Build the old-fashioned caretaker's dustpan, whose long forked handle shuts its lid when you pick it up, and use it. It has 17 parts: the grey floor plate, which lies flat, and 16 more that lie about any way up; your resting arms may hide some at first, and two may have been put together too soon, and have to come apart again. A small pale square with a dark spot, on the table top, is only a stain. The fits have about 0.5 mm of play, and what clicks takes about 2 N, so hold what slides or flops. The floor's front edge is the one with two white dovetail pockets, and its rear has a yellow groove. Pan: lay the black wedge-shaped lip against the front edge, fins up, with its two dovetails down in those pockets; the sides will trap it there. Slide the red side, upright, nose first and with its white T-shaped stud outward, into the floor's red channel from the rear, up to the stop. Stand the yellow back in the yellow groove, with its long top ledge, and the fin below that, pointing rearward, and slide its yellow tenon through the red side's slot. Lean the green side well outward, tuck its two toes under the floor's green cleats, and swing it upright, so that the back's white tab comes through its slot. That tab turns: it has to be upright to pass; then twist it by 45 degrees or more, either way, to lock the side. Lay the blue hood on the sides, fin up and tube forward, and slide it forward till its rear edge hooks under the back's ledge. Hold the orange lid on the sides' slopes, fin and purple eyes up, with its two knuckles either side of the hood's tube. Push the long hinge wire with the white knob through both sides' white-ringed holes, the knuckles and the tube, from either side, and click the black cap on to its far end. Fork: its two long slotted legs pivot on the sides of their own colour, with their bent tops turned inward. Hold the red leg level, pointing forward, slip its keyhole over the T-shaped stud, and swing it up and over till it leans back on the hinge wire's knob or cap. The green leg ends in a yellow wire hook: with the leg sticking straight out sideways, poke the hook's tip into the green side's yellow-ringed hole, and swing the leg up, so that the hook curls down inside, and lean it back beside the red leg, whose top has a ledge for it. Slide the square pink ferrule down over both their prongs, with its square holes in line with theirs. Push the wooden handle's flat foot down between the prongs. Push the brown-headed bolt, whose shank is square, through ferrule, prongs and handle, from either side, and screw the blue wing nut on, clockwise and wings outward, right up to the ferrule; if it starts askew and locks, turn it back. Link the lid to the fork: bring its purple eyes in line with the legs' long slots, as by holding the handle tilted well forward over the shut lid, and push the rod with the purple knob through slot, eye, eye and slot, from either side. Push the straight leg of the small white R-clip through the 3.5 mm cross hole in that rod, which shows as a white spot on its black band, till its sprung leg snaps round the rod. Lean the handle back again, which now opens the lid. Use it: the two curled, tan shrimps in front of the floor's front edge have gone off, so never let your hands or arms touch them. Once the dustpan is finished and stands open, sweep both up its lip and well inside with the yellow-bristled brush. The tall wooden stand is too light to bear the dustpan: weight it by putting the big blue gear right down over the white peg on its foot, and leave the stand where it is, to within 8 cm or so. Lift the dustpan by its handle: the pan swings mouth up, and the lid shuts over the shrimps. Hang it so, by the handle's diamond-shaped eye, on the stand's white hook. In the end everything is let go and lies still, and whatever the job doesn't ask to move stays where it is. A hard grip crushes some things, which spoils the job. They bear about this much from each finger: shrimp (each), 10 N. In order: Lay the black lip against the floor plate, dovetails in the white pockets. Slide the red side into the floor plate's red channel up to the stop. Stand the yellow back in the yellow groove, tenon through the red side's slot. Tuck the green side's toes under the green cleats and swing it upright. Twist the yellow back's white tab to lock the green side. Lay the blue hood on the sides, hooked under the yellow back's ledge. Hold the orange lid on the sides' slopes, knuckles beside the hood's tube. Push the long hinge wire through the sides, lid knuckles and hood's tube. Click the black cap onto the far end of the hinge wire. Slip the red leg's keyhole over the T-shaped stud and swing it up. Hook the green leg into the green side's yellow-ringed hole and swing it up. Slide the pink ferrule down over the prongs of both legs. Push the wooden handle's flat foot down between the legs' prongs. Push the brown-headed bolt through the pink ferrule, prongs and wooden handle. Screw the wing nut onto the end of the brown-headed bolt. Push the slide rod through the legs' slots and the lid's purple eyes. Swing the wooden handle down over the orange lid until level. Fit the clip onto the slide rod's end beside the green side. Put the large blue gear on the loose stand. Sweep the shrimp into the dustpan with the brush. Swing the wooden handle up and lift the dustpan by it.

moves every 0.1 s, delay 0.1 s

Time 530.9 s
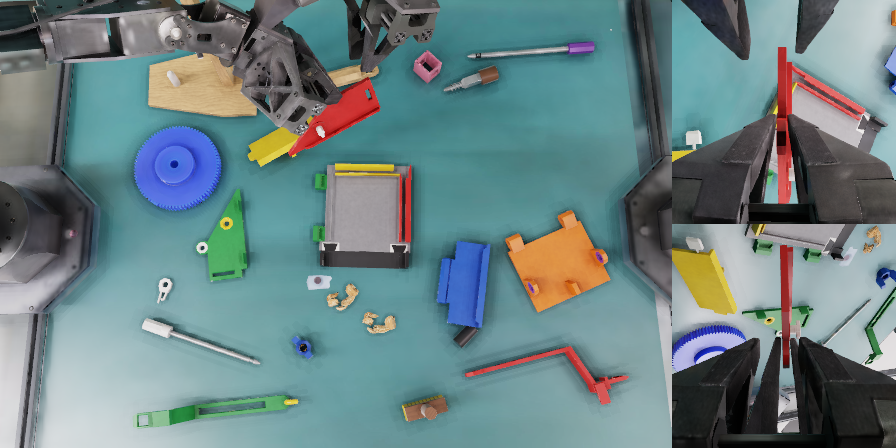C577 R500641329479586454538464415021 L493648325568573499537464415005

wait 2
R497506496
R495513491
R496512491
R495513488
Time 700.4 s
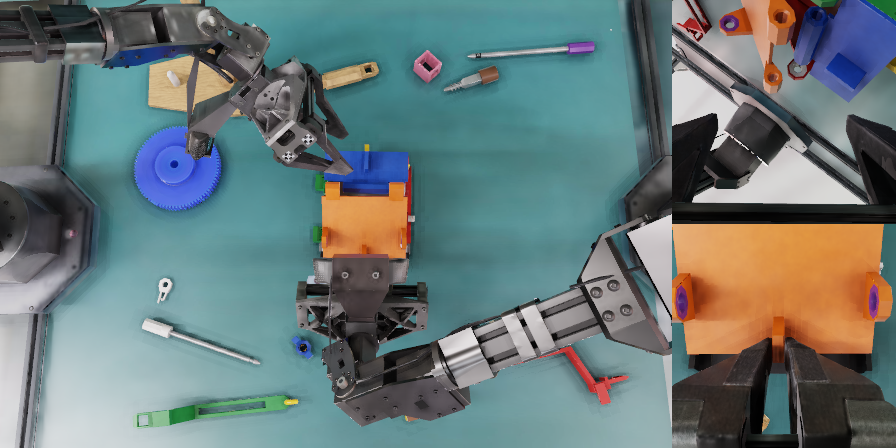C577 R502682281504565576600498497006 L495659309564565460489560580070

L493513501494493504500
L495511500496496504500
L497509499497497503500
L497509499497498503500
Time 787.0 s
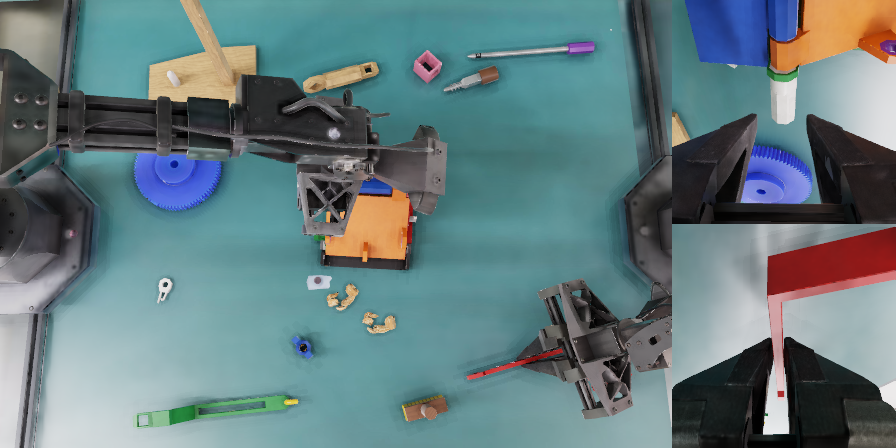C577 R551685247450585482528497404004 L486668306479597510495509401026

R501484500497504499496
R501493499497504499496
R500499498
R500499498
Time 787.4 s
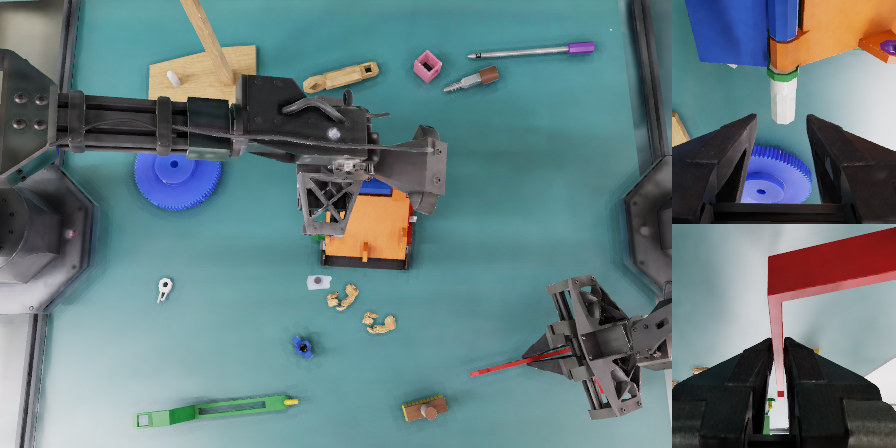C577 R551680248450585483524494403004 L486668306479597510495509401026

R500499498
hold
hold
R496495501499506500496 L512490502499500498491
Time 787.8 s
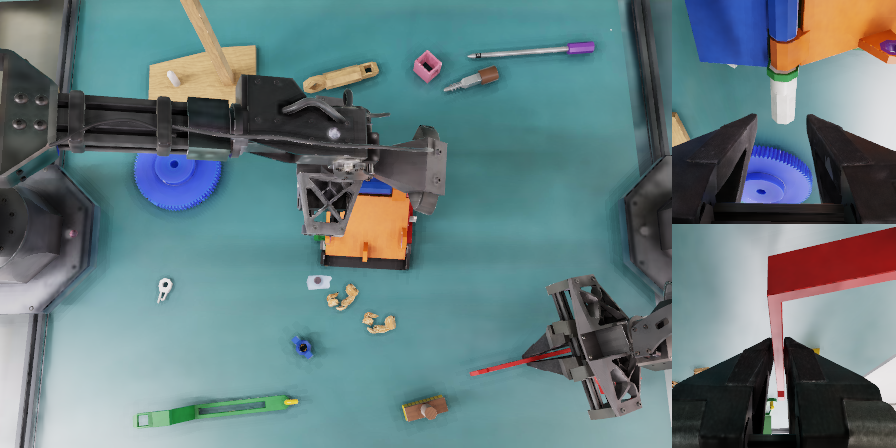C577 R551680248450585483524494403004 L486668306479597510495509401026

R492490505498513500496 L521481505497499496491
R488490508497517499496 L532478508495499493494
R487492509498518499496 L536480511495499492500
R490495507498514499496 L528486510496499493500
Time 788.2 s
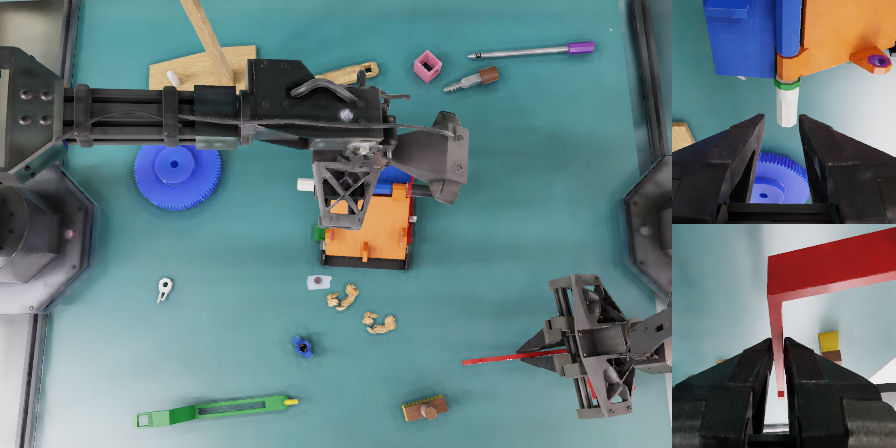C577 R547676250448585489506491401004 L495661307486599505496505400017

R491499508500513498496 L530498510496501492500
R491501510500514497496 L536507511495502491500
R489501511500515497496 L540512513495501489500
R487501512499517497496 L530520512496500492500
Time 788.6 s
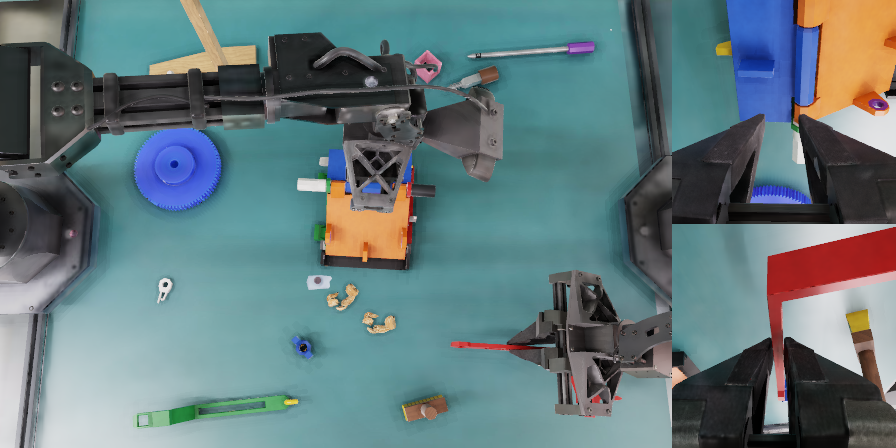C577 R544675252448586496492490401004 L504661309494600501495501400017

R486501514499520497496 L521526509497500494500
R486501515500522497496 L512527505499501496500
R486501515500522497496 L507526503
R486502515500522497496 L501525502
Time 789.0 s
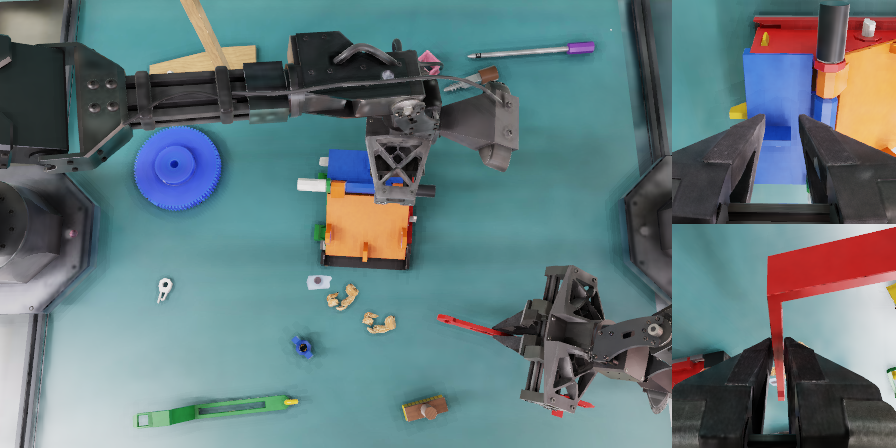C577 R539675257451587506469489406004 L511669312501600498494498400017

R487503516500522497496 L500523502
R488503516501522497496 L499519502
R488502516501522498496 L499518502
R488503516501522498496 L499513502
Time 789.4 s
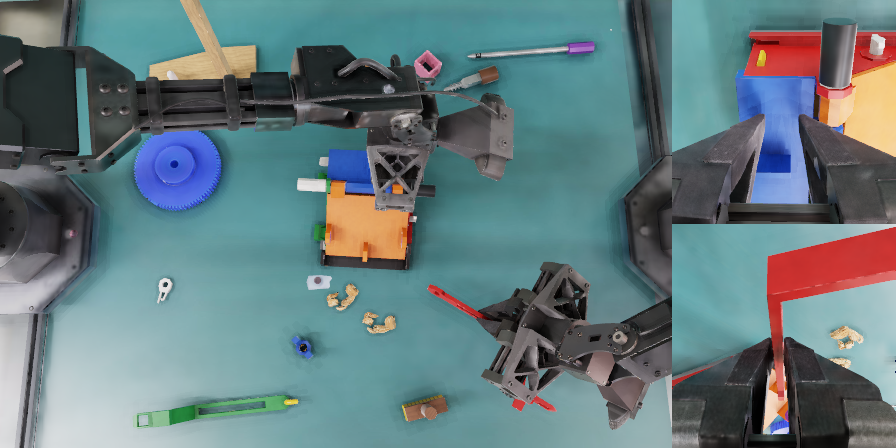C577 R534676262458589519444491418004 L511675312502600498494499400017

R489503516501522498496 L499508503
R490504516501522498496 L498508503
R490504516501522498496 L498508503
R490504515501522498496 L498508502
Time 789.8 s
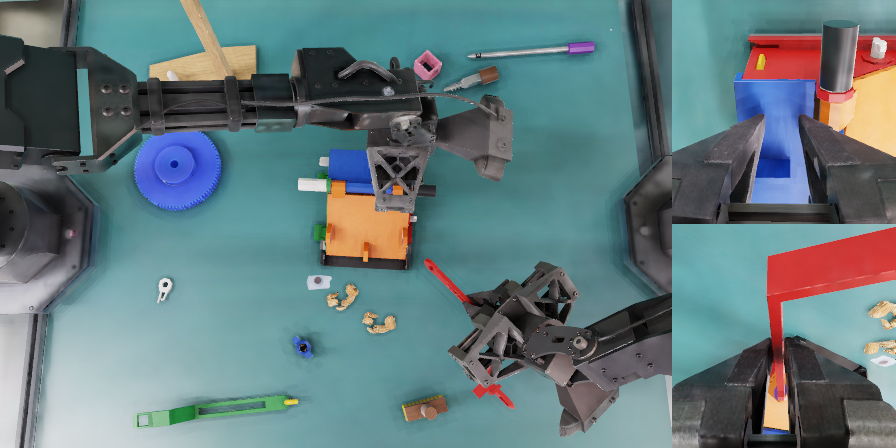C577 R531677267466589530424493435005 L511676312502600498494499400017

R491504515502522498496 L498508503
R491504516502522499496 L498508503
R491504515502522499496 L498508503
R492505515502522499496 L498508503
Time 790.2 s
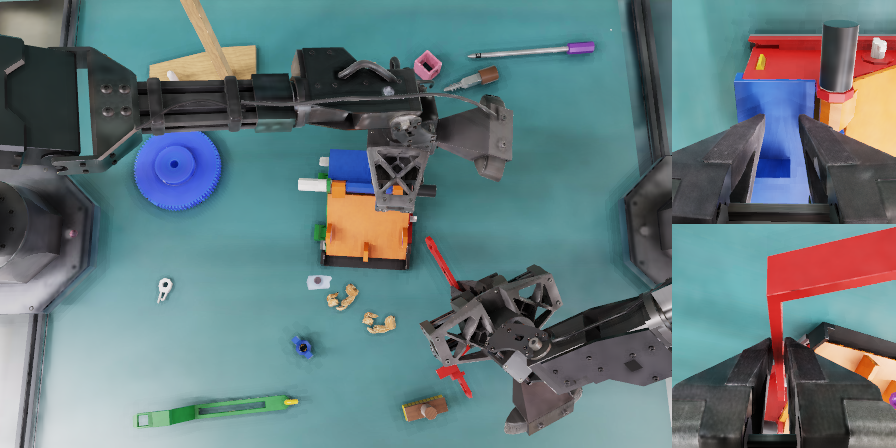C577 R528678273477589539409495458005 L511676312502600498494499400017

R492505514503522499496 L499508502
R491506514503521499496 L498508503
R491506513503520499496 L499508502
R494504510502514499496 L498508502
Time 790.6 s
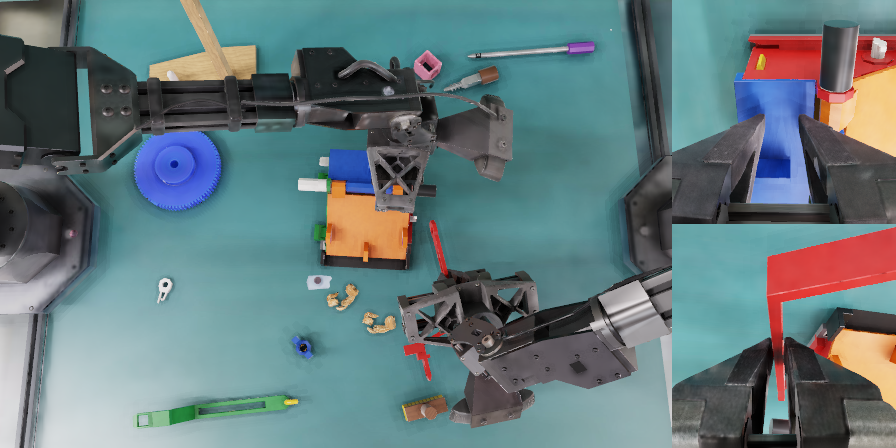C577 R525681277490588546402498483005 L511676312502600498494499400017

R494503506501510499496 L498508502
R494503504501508499496 L498508502
R494503504501508500496 L498508502
R494503505501508500496 L498508503
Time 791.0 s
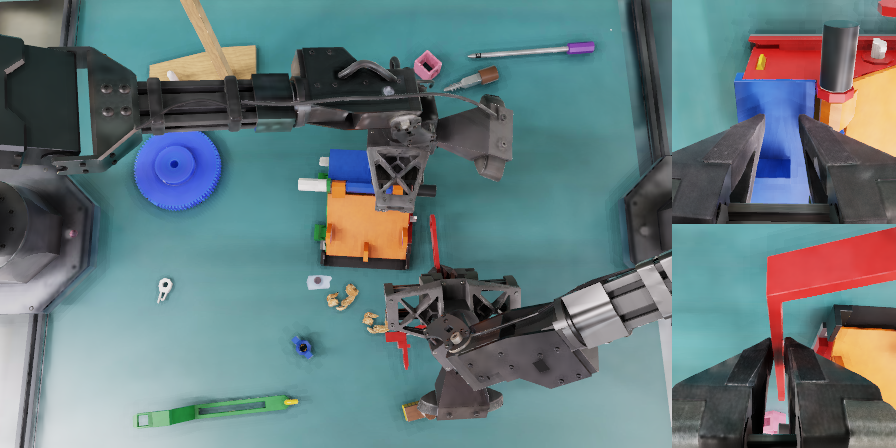C577 R523682279497587548400499495005 L511676312502600498494499400017

R493503504501508500496 L498508502
R493503504501508500496 L498508502
R496501504501505500496 L498508502
R498499503 L498508502
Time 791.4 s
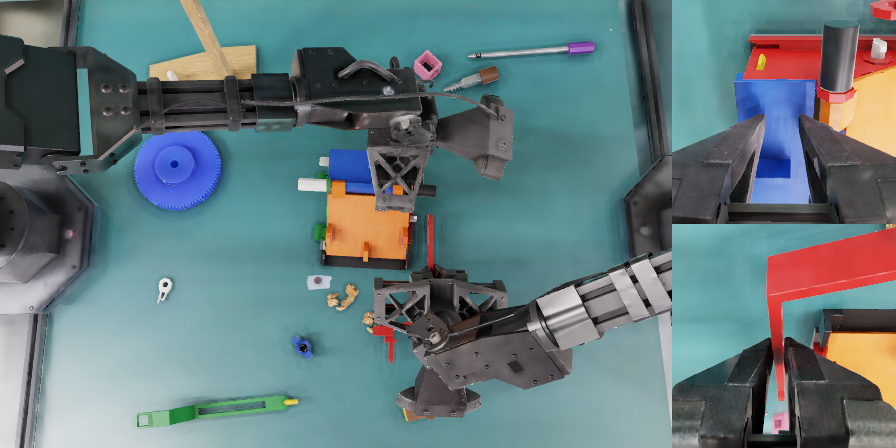C577 R521684280502587550400500504005 L511676312502600498494499400017

R499498503 L498508502
R499498502 L498508502
R499498502 L498508502
R499498502 L498508502
L498508502
L498508502
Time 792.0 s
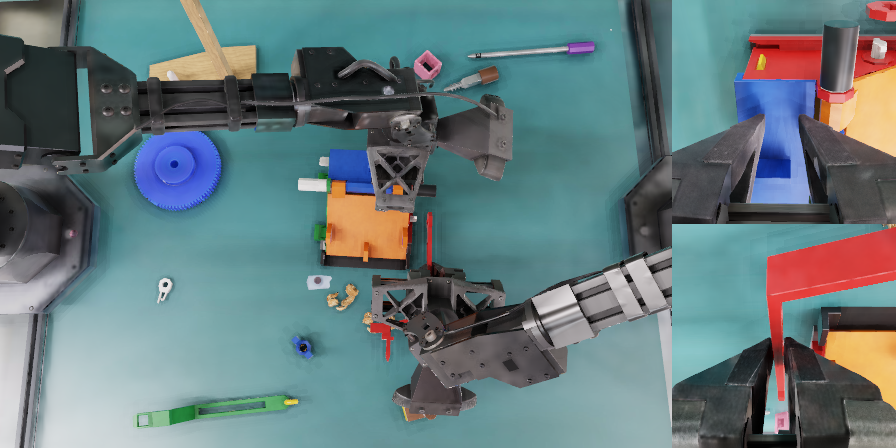C577 R521684280502587550400500504005 L511676312503600498494499400017

L498508502
L498508502
L498508502
L498508502
L498508502
R497500500 L498508502
R494500501500501501496 L498508502
R493501501 L498508502
R492503502 L498508502
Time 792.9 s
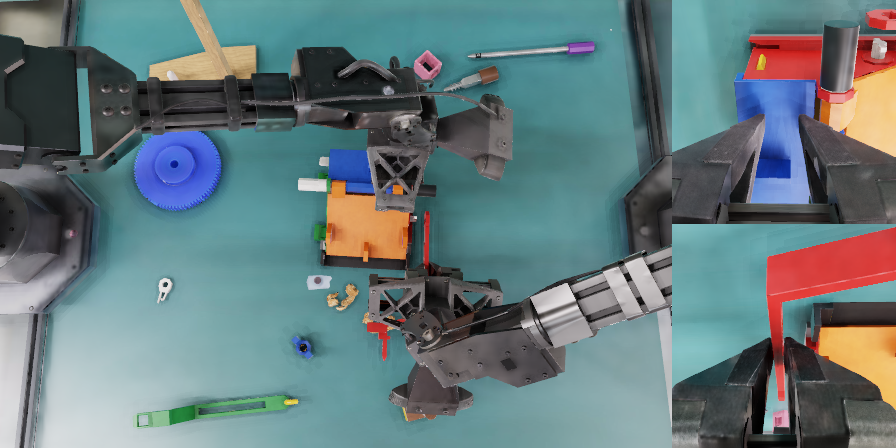C577 R519683280501587550400498505005 L511676312503600498494498400017

R496503502 L498508502
R499504502 L498508502
R500503501 L498508502
R500504500 L498508502
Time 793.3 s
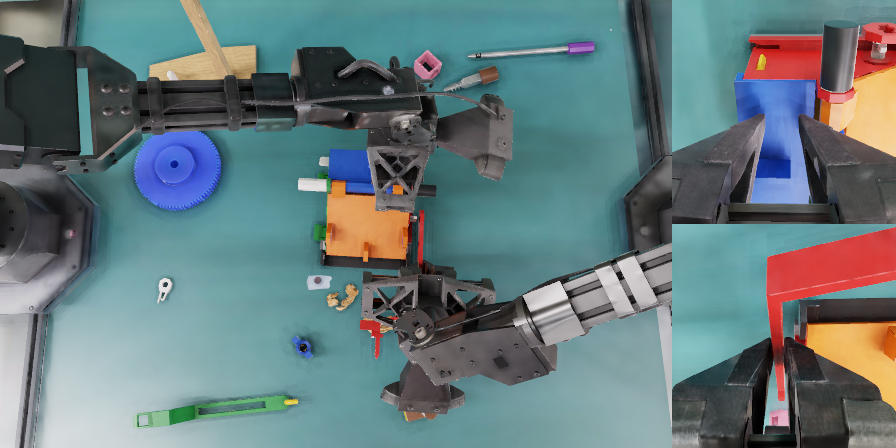C577 R518683281501587550400498506004 L511676312503600498494498400017

R501504500 L498508502
R501504500 L498508502
R501502500 L498508502
L498508502
L498508502
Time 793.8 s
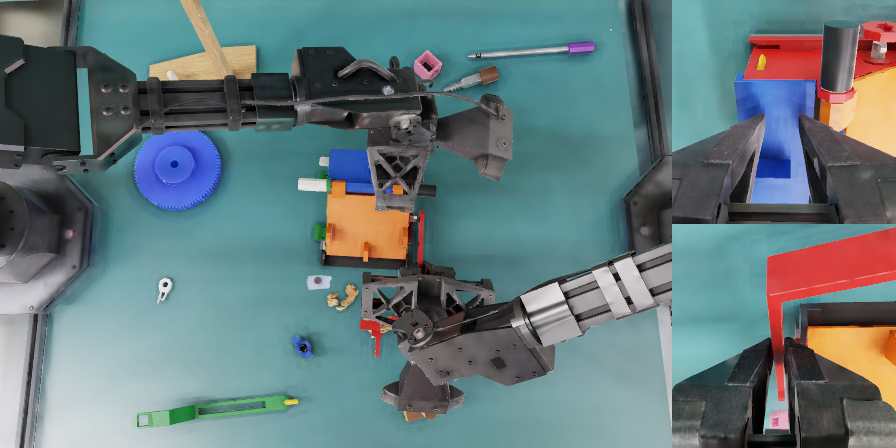C577 R518684281502587550400499506004 L511676312503600498494498400017

L498508502
L498508502
L498508502
L498508501
L498508502
R498501500500501499496 L498508502
R496501500 L498508502
R495500501 L498508502
R495500502 L498508502
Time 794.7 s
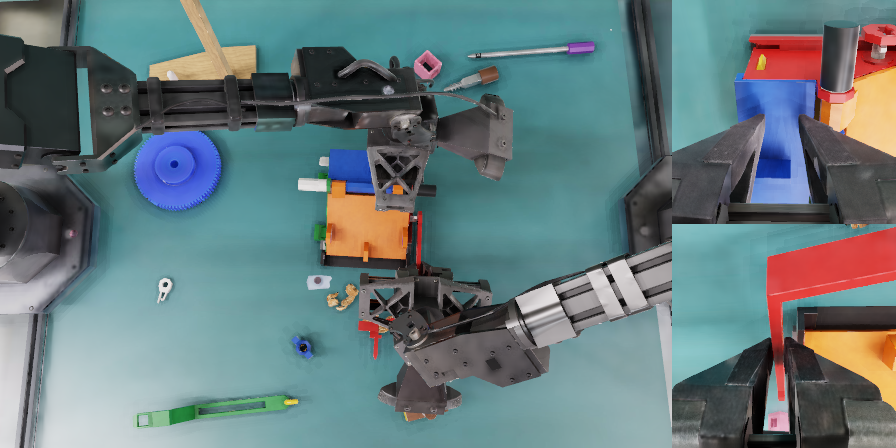C577 R517684281503586550400500506004 L511676312503600498494498400017

R496500501 L498508502
R498499501 L498508502
R498499501 L498508502
R498499501 L498508502
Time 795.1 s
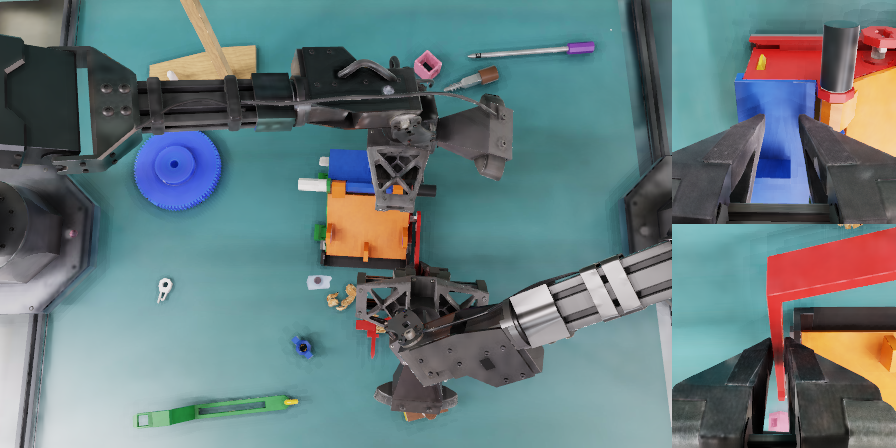C577 R516684281504586550400500507004 L511676312503600498494499400017

R498499501 L498508502
R498499501 L498508502
R498499502 L498508502
R498499502 L498508502
R498499502 L498508502
L498508502
L498508502
L498508502
L498508502
L498508501
L498508501
R502499499 L498508501
R505498499501500500496 L498508502
R505498499 L498508502
R504499499 L498508501
R505499498 L498508501
R505499498 L498508501
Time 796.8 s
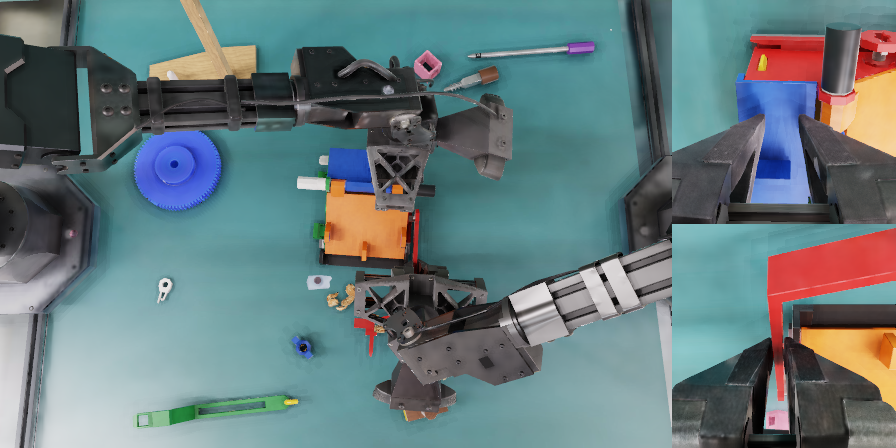C577 R516684281503586551400500506004 L511676312503600498494499400017

R505499498 L498508501
R505499498 L498508501
R504499498 L498508501
R504499498 L498508501
R504500498 L498508501
R503500498 L498508501
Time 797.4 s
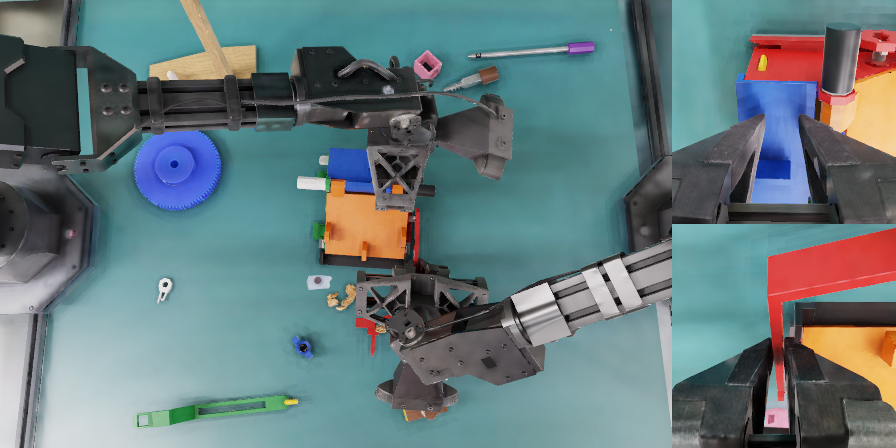C577 R516684282503586551400500506004 L511676312503600498494499400017

R502500498 L498508501
R502501498 L498508501
R501501498 L498508501
L498508501
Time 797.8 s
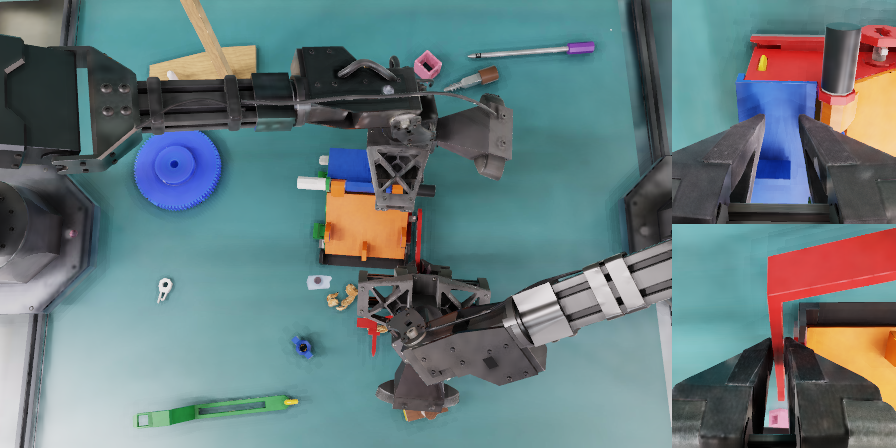C577 R517684281503586551400500507004 L511676312503600498494499400017

L498508501
L498508501
L498508501
R498499500 L498508501
R496499500500501500496 L498508501
R494499500 L498508501
R492500500 L498508501
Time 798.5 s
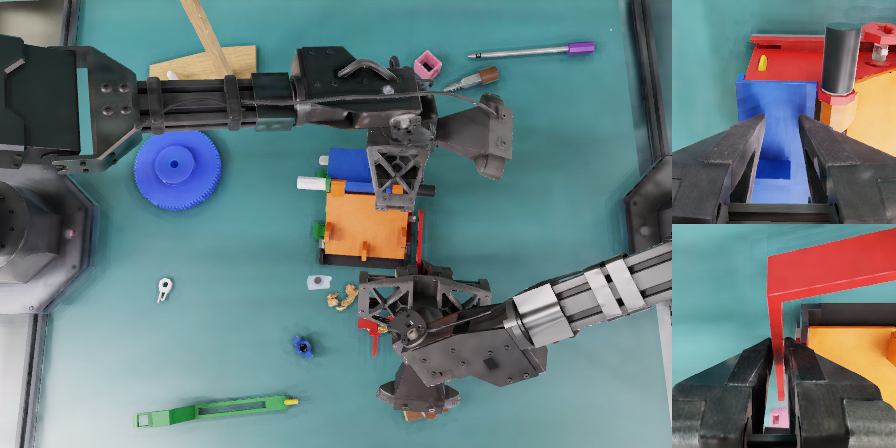C577 R517683281504586551400500507005 L511676312503600498494499400017

R493501500 L498508501
R496503501 L498508501
R496503501 L498508501
R497504501 L498508501
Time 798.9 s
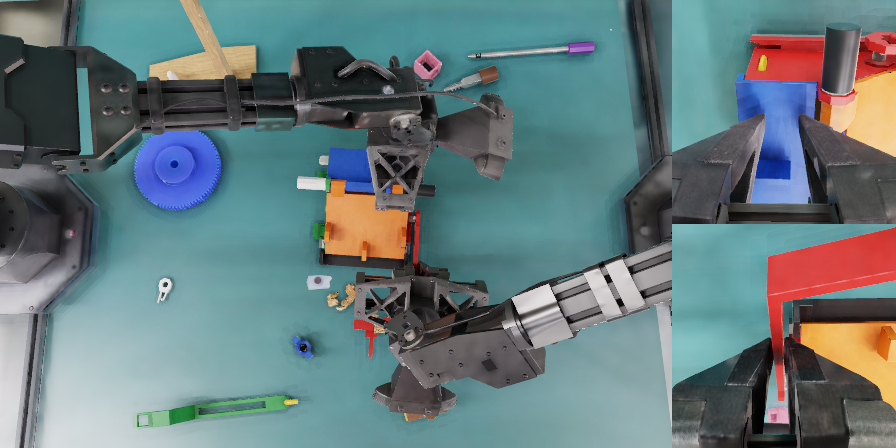C577 R516683281503586551400499507005 L511676312503600498494499400017

R497504501 L498508501
R498503502 L498508501
R498501502 L498508501
R498500502 L498508501
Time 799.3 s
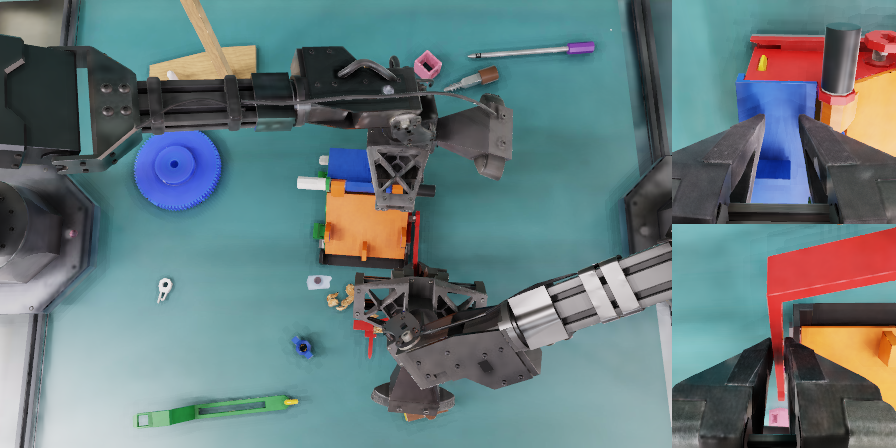C577 R516684281504586551400500508005 L511676312503600498494499400017

R498500501 L498508501
R498500501 L498508501
L498508501
L498508501
L498508501
L498508501
L498508501
L498508501
R502500501 L498508501
R505501500 L498508501
R505501500 L498508501
R505500500 L498508501
R505499500 L498508501
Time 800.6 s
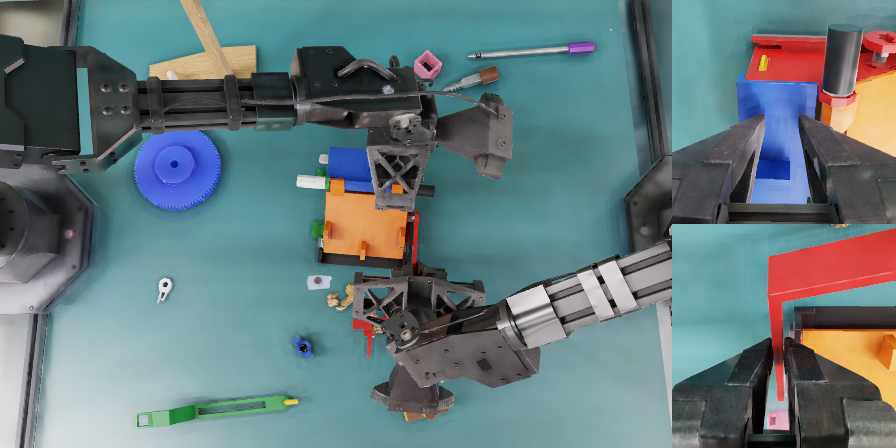C577 R516684281504586551400500507004 L511676312503600499494499400017

R505499499 L498508501
R505499499 L498508501
R505499500 L498508501
R504498500 L498508501
R504498498 L498508501
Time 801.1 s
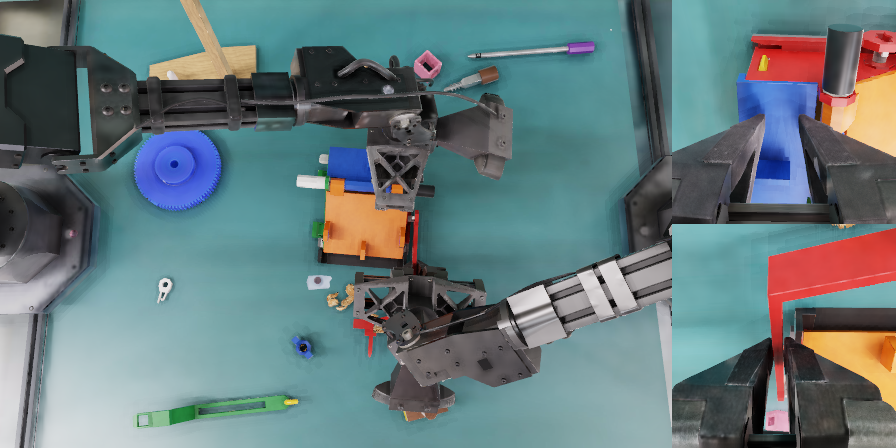C577 R516685281503586551400500506004 L511676312503600499494499400017

R504498499 L498508501
R503499498 L498508501
R502499499 L498508501
R501500499 L498508501
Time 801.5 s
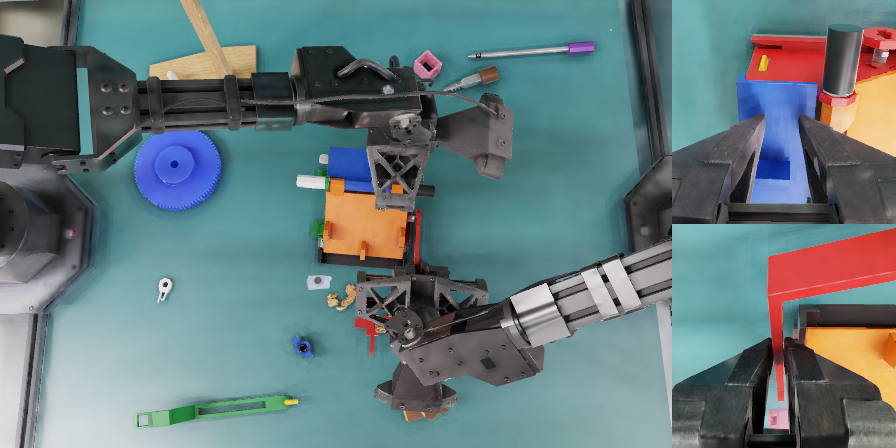C577 R517684281503586551400500507004 L511676312503600499494499400017

L498508501
L498508501
R498501499 L498508501
R496503499499501500496 L498508501
R494503499 L498508501
R492503500 L498508501
R493503500 L498508501
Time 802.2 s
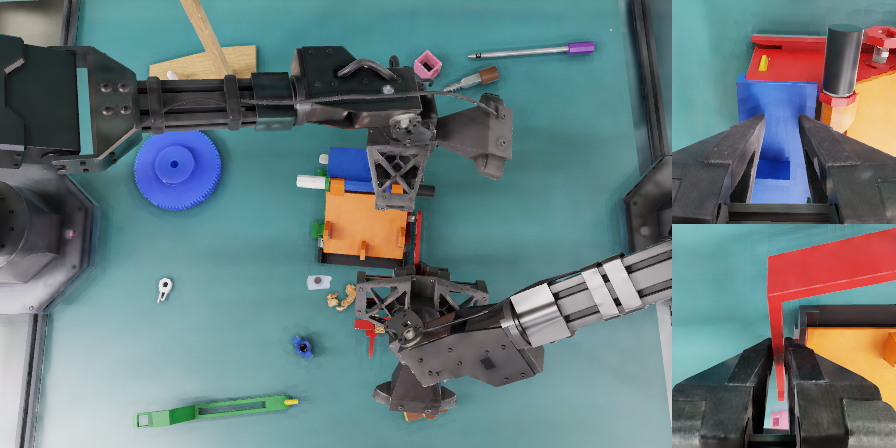C577 R516684281504587550400499508004 L511676312503600499494499400017

R496505501 L498508501
R497505501 L498508501
R497505501 L498508501
R496504502 L498508501
R496504502 L498508501
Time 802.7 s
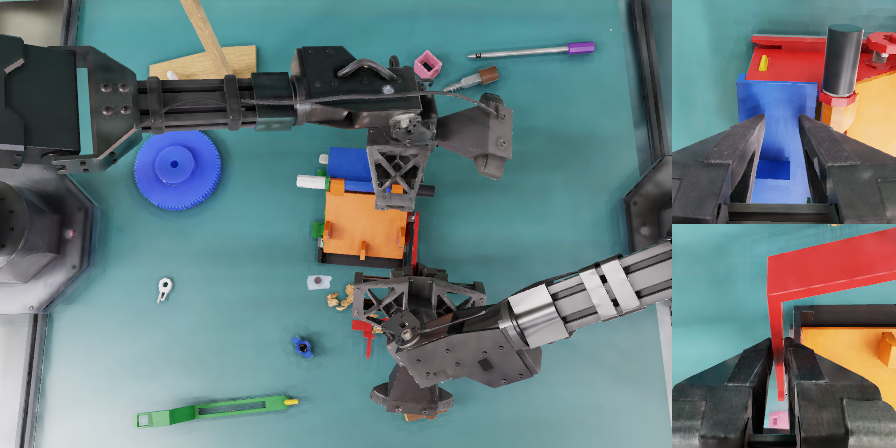C577 R516684280504587550400499508004 L511676312503600498494499400017

R497504502 L498508501
R498502502 L498508501
R498500501 L498508501
R498500501 L498508501
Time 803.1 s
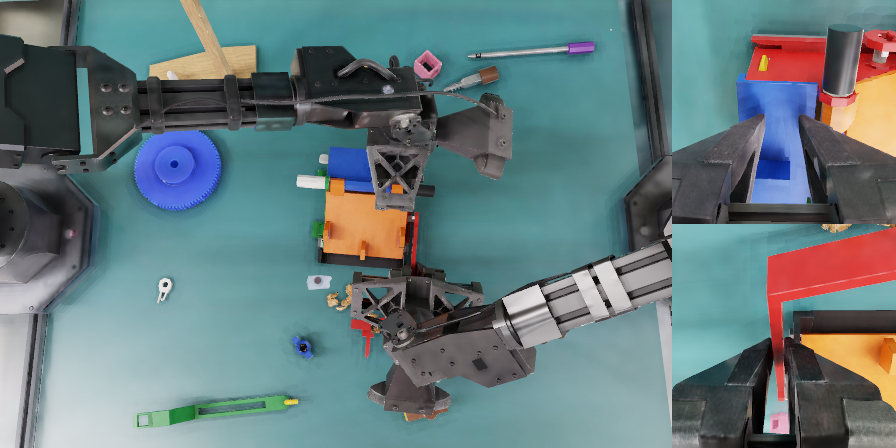C577 R515685281505586550400500509004 L511676312503600499494499400017

L498508501
L498508501
L498508501
L498508501
L498508501
L498508501
L498508501
R502498500 L498508501
R504497500501500501496 L498508501
R505496500 L498508500
R505497500 L498508500
R505497499 L498508501
R505496499 L499508500
R505496499 L498508500
R505496499 L498508500
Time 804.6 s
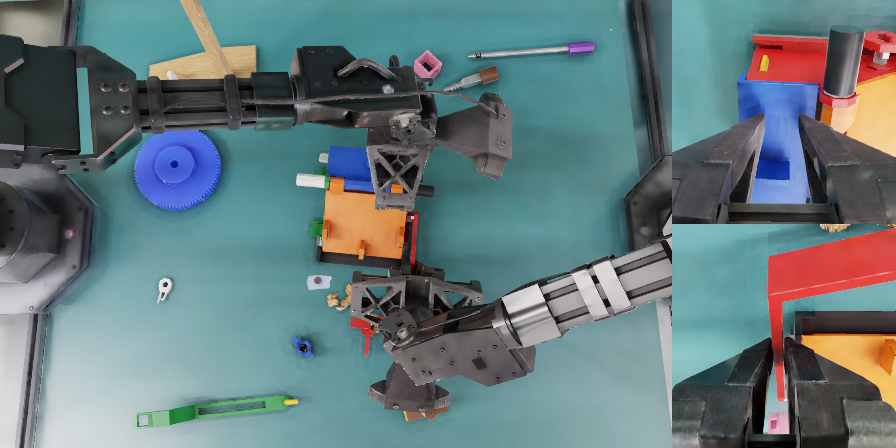C577 R515685281504586551400500508004 L511676312503600499494499400017

R504496498 L498508500
R504498498 L498508500
R504500498 L498508500
R503500498 L498508500
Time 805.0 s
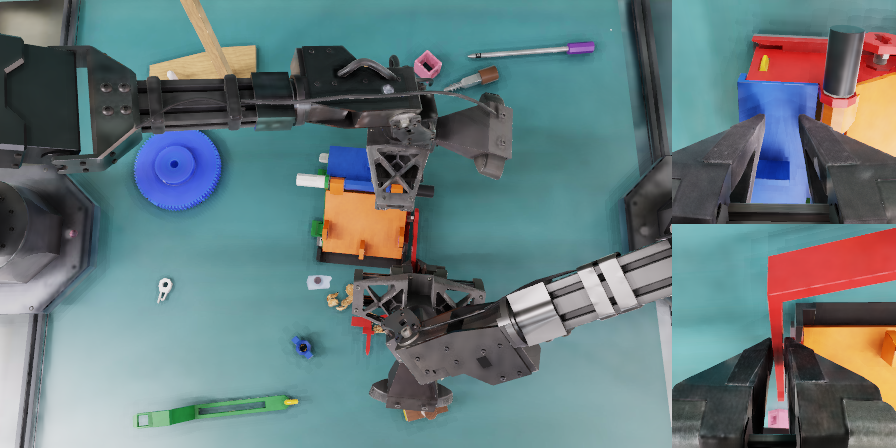C577 R516684282503586551400499508004 L511676312503600499494499400017

R502500498 L498508500
L498508500
L498508500
L498508500
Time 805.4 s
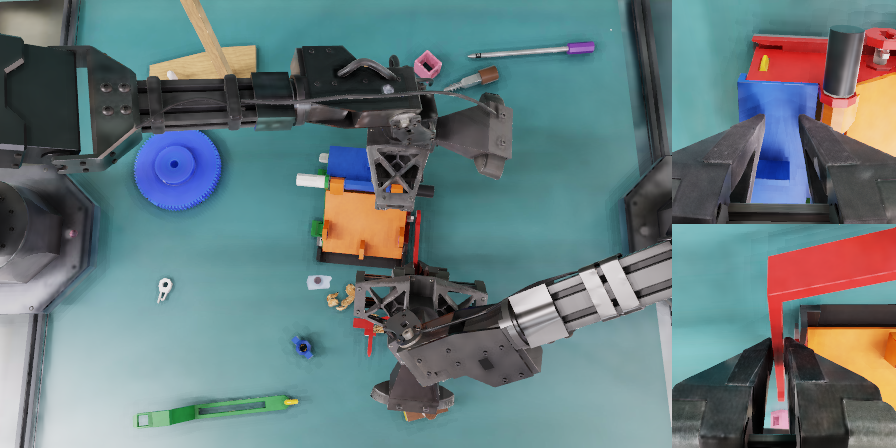C577 R516684281504586551400499509004 L511676312503600499494499400017

L498508500
R498501500500501500496 L498508500
R496501498 L498508500
R493501499 L498508500
R491501499 L498508501
R493503500 L498508500
R495504501 L498508500
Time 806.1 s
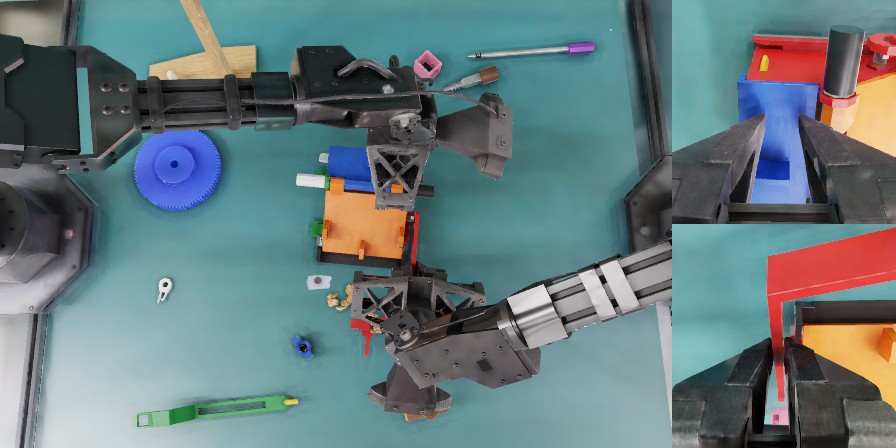C577 R515683281503586550400499509004 L511676312503600499494499400017

R497505501 L498508500
R497505501 L498508500
R497505501 L498508500
R497505501 L498508500
R497503501 L498508500
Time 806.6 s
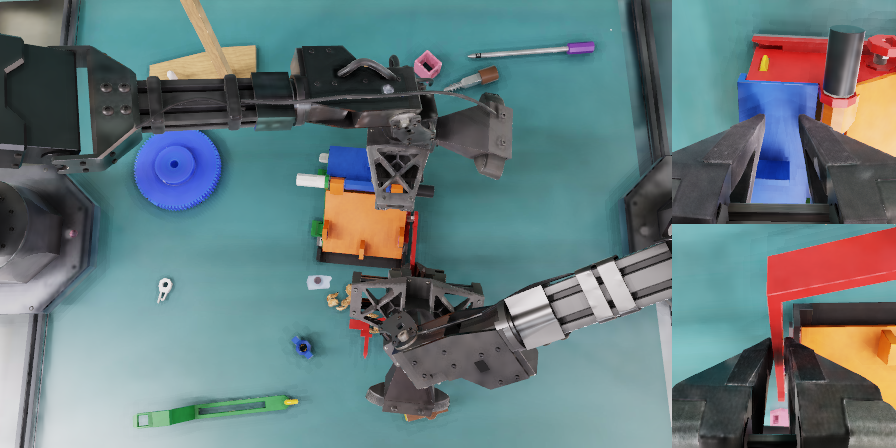C577 R515684280504586551400499510005 L511676312503600499494499400017

R497501501 L498508500
R498500501 L498508500
R497500500 L498508500
R498500501 L498508500
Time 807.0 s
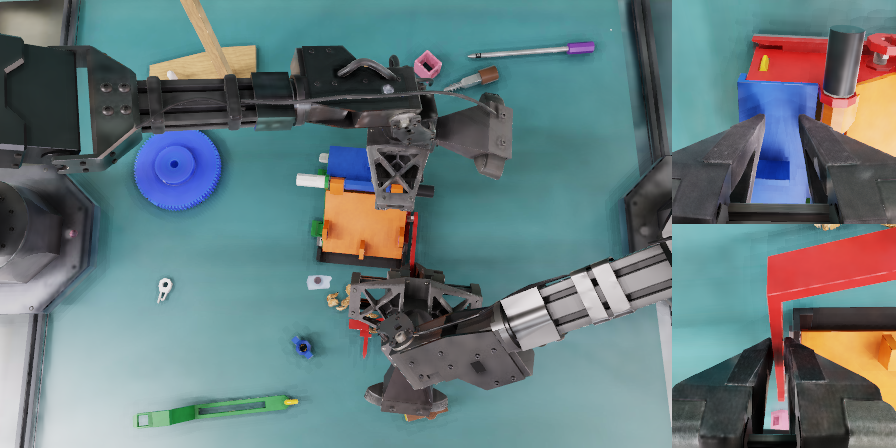C577 R515684280505586551400500510005 L511676312503600499494499400017

R498500501 L498508500
R498500501 L498508500
R498499501 L498508500
L498508500
R498499501 L498508500
L498508500
L498508500
L498508500
L498508500
R502499500 L498508500
R505499501500501500496 L498508500
R505499501 L498508500
R504499501 L498508500
R504499501 L498508500
R504499501 L498508500
R504499501 L498508500
R504499501 L498508500
R504499501 L498508500
R504499500 L498508500
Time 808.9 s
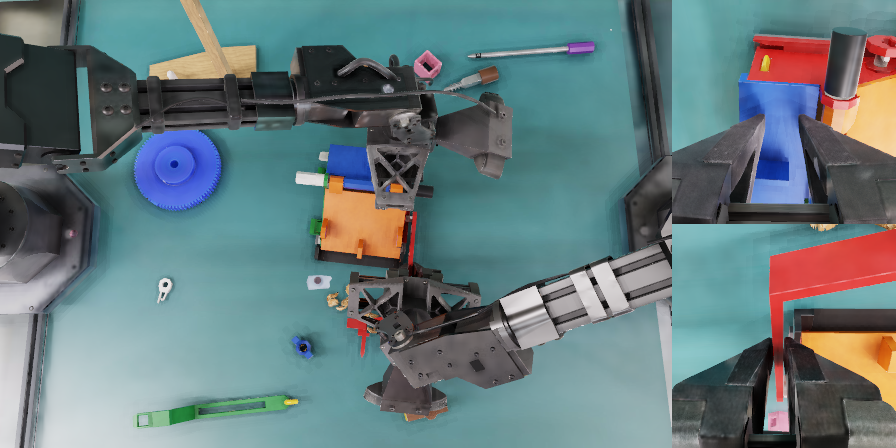C577 R514684281504586551400499509004 L511676312503600499494499400017

R504499499 L498508500
R503499499 L498508500
R503500499 L498508500
R502500499 L498508500
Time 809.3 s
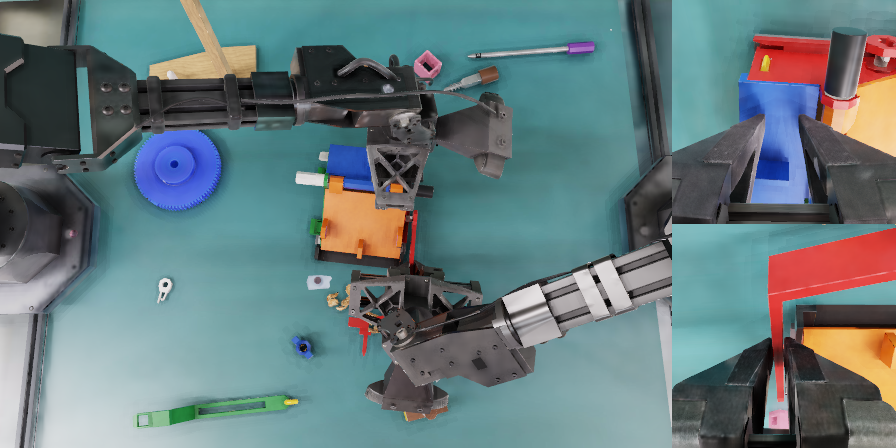C577 R515684281504586551400499510004 L511676312503600499494499400017

L498508500
L498508500
L498508500
R499501500499501500496 L498508500
R497502501 L498508500
R494502502 L498508500
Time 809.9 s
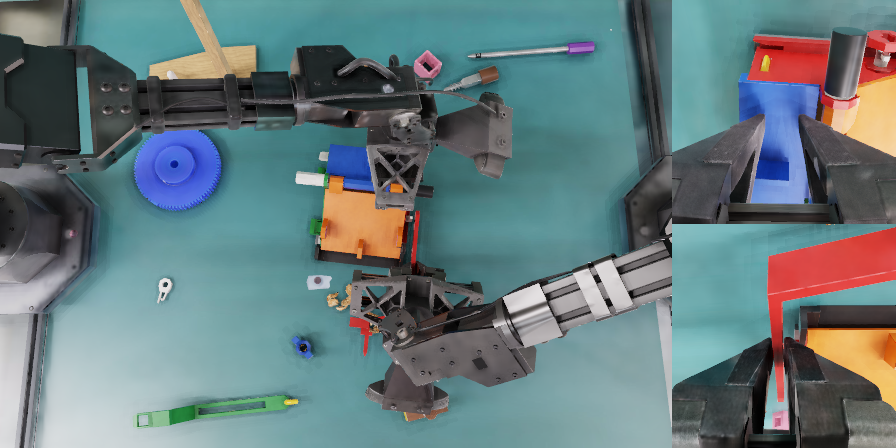C577 R515684281505586550401499511004 L511676312503600499494499400017

R493502502 L498508500
R493501502 L498508500
R495503501 L498508500
R496503500 L498508500
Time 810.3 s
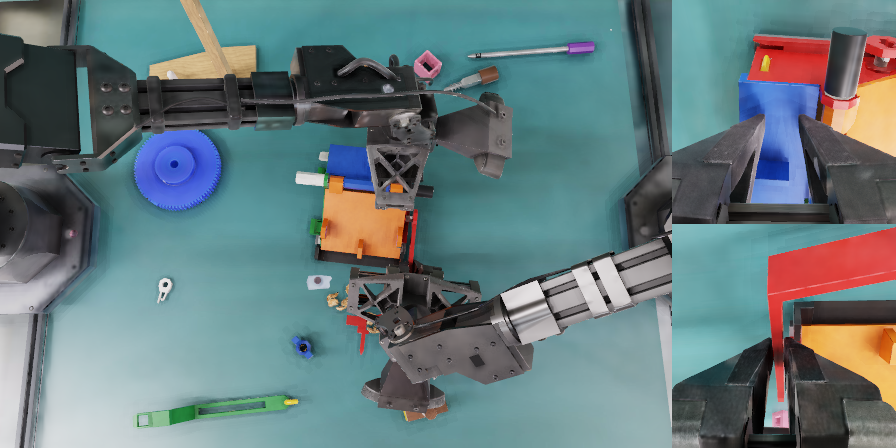C577 R514684281505587550401499512004 L511676312503600499494499400017

R496504500 L498508500
R496504500 L498508500
R497504500 L498508500
R497503501 L498508500
R498503501 L498508500
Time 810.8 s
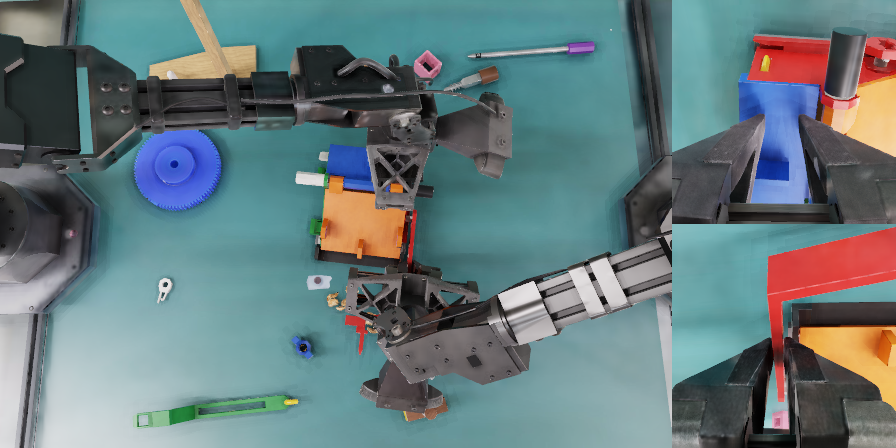C577 R514684281505587550401499512004 L511676312503600499494499400017

R498501500 L498508500
L498508500
L498508500
L498508500
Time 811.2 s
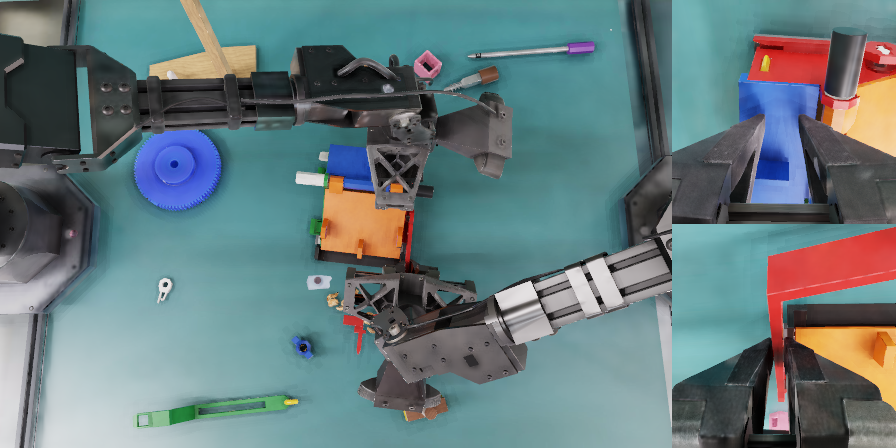C577 R513684281505586550401499511004 L511676312503600499494499400017

L498508500
L498508500
L498508500
L498508500
R498500500 L498508500
R497501500 L498508500
R495500499 L498508500
R494500499499501500496 L498508500
R496500499 L498508500
R498500499 L498508500
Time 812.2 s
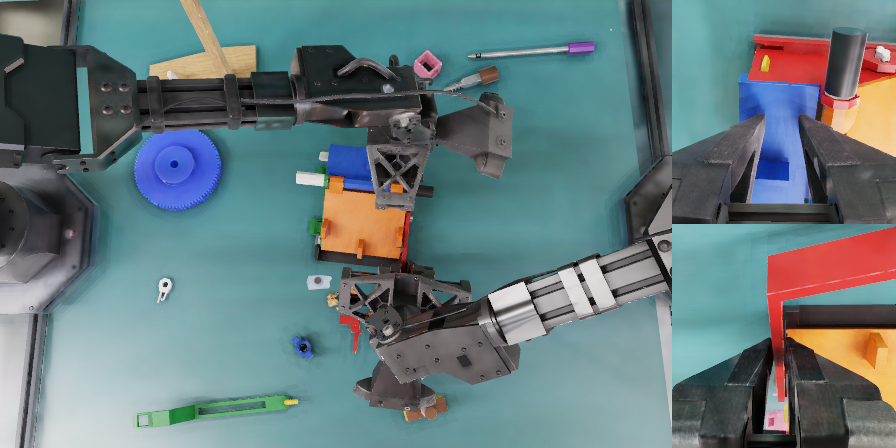C577 R512684282506586550401500512004 L511676312503600499494499400017

L498508500
L498508500
L498508500
L498508500
L498508501
L498508501
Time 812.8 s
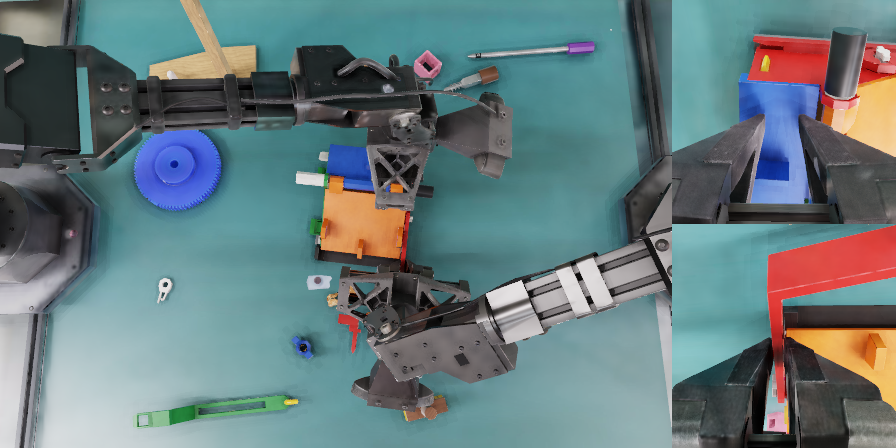C577 R512684282506587550401500512004 L511676312503600499494499400017

L498508501
L498508500
L498508500
L498508500
L498508501
L498508500
L499498500
L499488500
L498477500
L499468501500500498500
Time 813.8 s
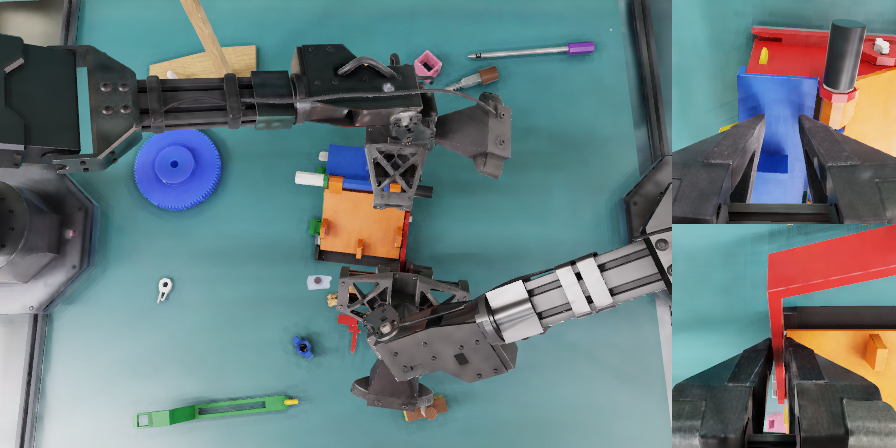C577 R512684282506587549401500512004 L510675312500600498494498400017

R500496500495500501496 L494460500501500497500
R500493500490500501496 L488453499501500496500
R501491500488500502496 L486459497500500496500
R503491501488501502496 L481463496
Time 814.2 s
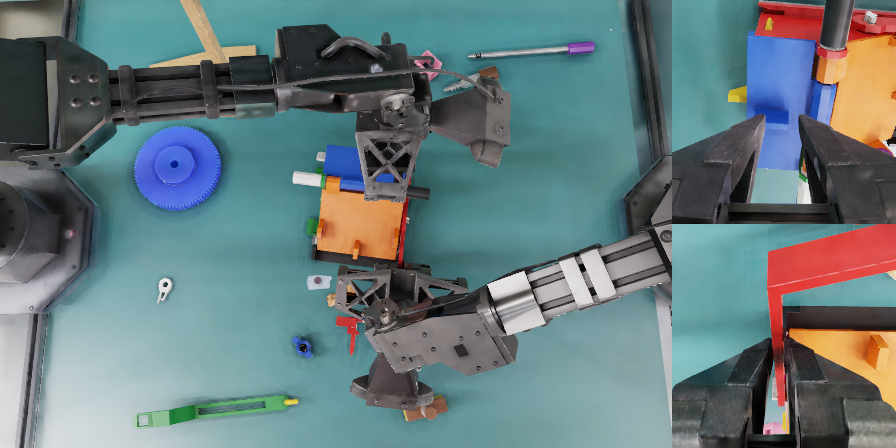C577 R511684281505590543401500511004 L507664312501600498495498400017

R504490502487501502496 L477464496
R504490502487501501496 L476464495
R504490503487501502496 L474465494
R505490503486501502496 L471467494
